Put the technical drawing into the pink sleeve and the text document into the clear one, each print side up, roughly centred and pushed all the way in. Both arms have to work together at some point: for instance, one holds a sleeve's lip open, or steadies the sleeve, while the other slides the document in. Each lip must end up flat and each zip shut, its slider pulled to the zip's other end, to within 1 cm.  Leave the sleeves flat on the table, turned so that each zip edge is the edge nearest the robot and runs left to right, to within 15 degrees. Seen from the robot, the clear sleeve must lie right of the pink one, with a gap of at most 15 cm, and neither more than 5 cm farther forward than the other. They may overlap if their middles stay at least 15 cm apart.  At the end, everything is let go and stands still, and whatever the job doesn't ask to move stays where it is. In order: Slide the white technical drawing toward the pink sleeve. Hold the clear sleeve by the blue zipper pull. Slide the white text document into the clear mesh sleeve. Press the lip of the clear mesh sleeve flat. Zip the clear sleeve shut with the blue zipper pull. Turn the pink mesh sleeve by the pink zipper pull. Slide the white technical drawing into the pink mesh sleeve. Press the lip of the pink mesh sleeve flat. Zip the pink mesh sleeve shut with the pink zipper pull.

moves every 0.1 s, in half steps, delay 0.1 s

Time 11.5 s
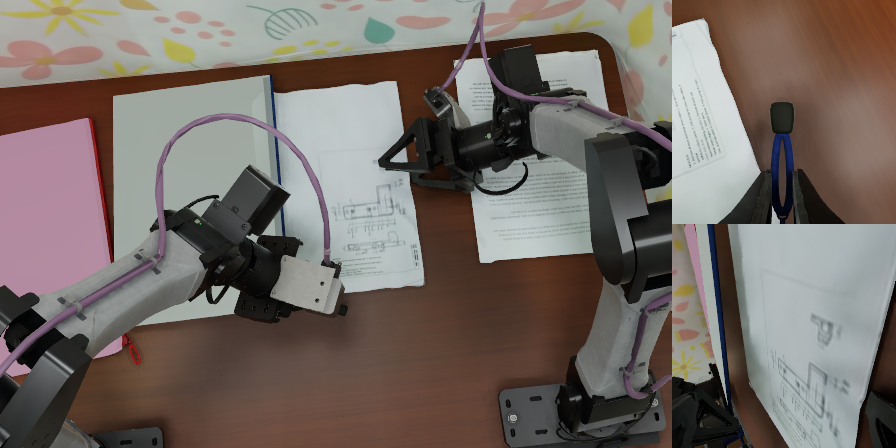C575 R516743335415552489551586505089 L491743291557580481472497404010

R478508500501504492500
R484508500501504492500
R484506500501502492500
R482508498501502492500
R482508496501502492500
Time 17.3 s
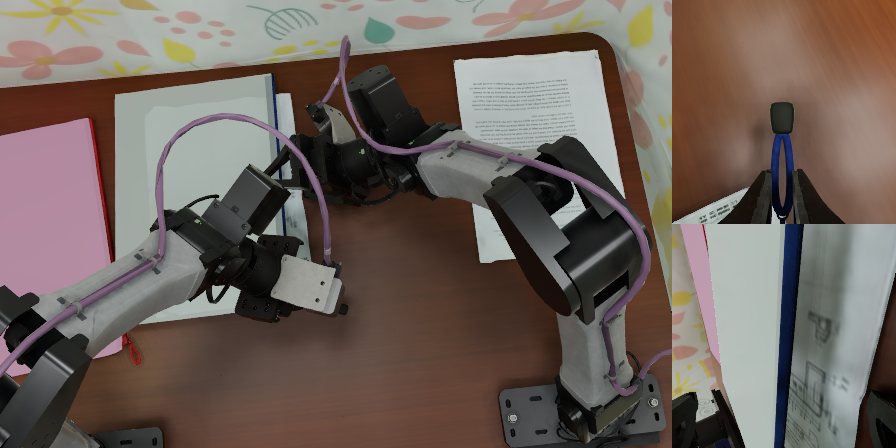C575 R480743330418556489555583506089 L491743291557580481472497404010

R545422511503498492500 L551504508
R558418523511498491500 L573508510
R553428526515498494500 L572510508
R564446523515496490500 L573508510
R570458520513494487500 L573508514
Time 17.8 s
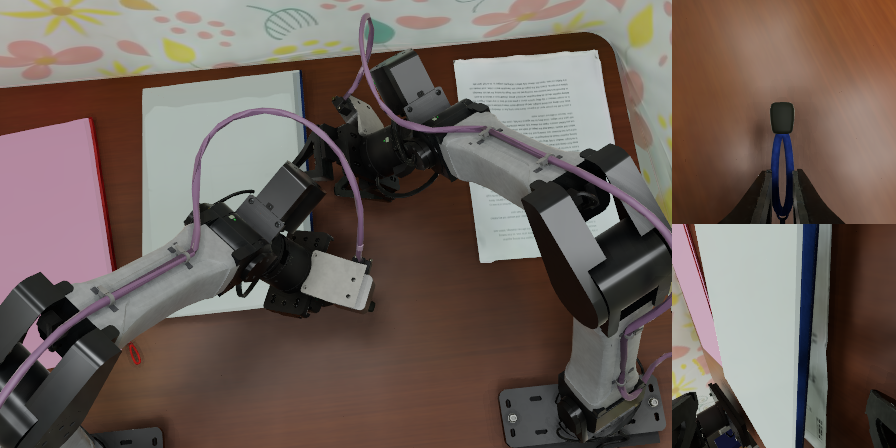C575 R490739331424564487564577501089 L500743292556580480471497404010

R578460521516494486500 L579508515500498500490
R586458526518496484500 L583510513
R588456526518494484500 L583510513
R582458525518494484500 L579510513
R584462526518492484500 L579512511
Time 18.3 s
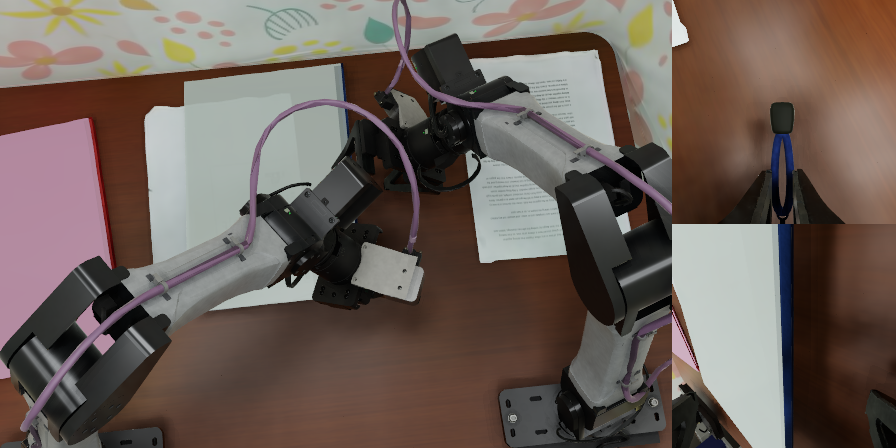C575 R508740333435575488576565501089 L517743295557580480470498405010

R588464524518492482500 L578514509
R586462526518492482500 L576516509
R588462526518494482500 L572520508
R588464526516494482500 L570522508498498504490
R588466524516494482500 L568524508
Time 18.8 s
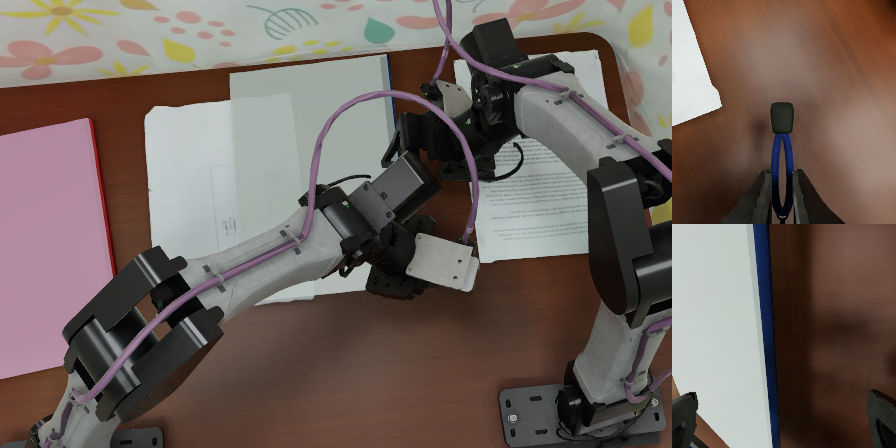C575 R525742336447584489585553503089 L533744299558579481471499404010

R590466526516492482500 L564526507
R590468526516492480500 L560528507
R590470526516492480500 L556530506
R592474524514494479500 L544534503
R594476523513494477500 L532538498
